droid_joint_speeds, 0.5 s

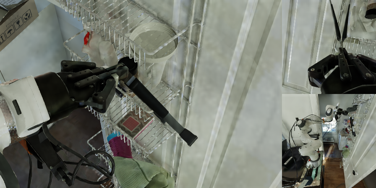R joints -48 -65 54 -117 10 141 30, 505 249 675, 88 -40 -24, 36 91 -20, 5. Camera 148 3 1227, 50 29 -82, 50 -87 0

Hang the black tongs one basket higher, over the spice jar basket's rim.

[0.00, 0.00, 0.02, -0.02, 0.00, 0.02, 0.01, 1.00]
